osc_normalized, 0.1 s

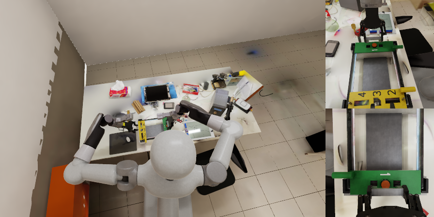R 414 -1 120, -6 37 -93, 99 16 1, 60. L 362 249 173, 8 -69 -72, -99 -12 0, 30. Camera -80 33 1331, 46 1 -89, 0 -100 -1

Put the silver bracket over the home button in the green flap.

[0.002, -0.006, -0.026, 0.000, 0.000, 0.000, -0.54, 0.000, 0.000, 0.000, 0.000, 0.000, 0.000, 0.13]
